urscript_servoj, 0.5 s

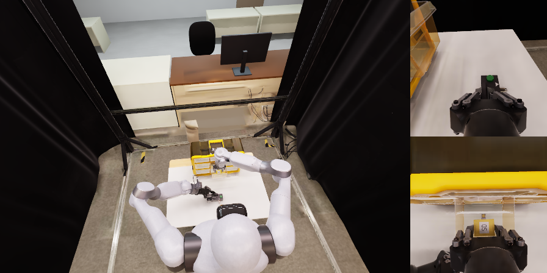R joints 22 66 -66 81 162 -30 71, 539 -53 171, 11 0 -99, 0 -100 0, 48. L joints -15 -53 97 -84 -57 -11 22, 408 -16 47, -2 -77 -64, -100 2 0, 13. Camera -80 74 1383, 63 -3 -78, -9 -100 -3
servoj([0.3857, 1.1511, -1.1536, 1.4173, 2.8190, -0.5321, 1.2373]) # right
rq_move(120) # right
servoj([-0.2551, -0.9279, 1.6975, -1.4582, -0.9879, -0.1930, 0.3840]) # left
rq_move(218) # left

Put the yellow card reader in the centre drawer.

servoj([0.3500, 1.1685, -1.1474, 1.3727, 2.8037, -0.5596, 1.2263]) # right
rq_move(154) # right
rq_move(250) # left
